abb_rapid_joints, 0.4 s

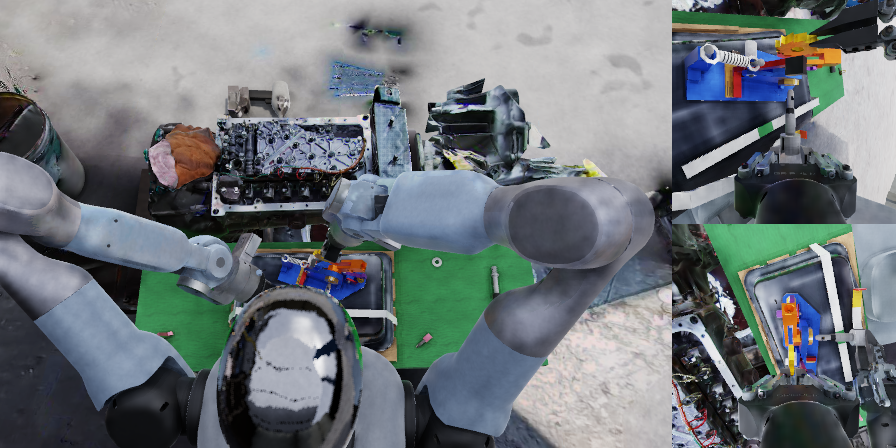R joints -93 -75 66 123 -61 28 11, 333 -5 699, 7 25 -96, -97 25 0, 8. L joints 110 53 -48 -135 -153 13 9, 199 4 638, -17 -68 -71, -18 -69 71, 30. Camera -28 -38 1726, 38 1 -92, 6 -100 1
T_ROB_R: MoveAbsJ [-93.1,-74.6,65.8,122.9,-61.4,27.8,11.0], vmax, fine, tool0;
T_ROB_R: g_MoveTo 7.8;
T_ROB_L: MoveAbsJ [110.5,52.6,-48.4,-134.5,-153.0,13.1,9.1], vmax, fine, tool0;
T_ROB_L: g_MoveTo 29.8;

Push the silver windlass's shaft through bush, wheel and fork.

T_ROB_R: MoveAbsJ [-93.5,-74.7,65.8,123.1,-61.3,27.5,10.6], vmax, fine, tool0;
T_ROB_R: g_MoveTo 0.0;
T_ROB_L: MoveAbsJ [112.9,51.4,-50.1,-133.4,-153.0,13.6,7.8], vmax, fine, tool0;
T_ROB_L: g_MoveTo 0.0;
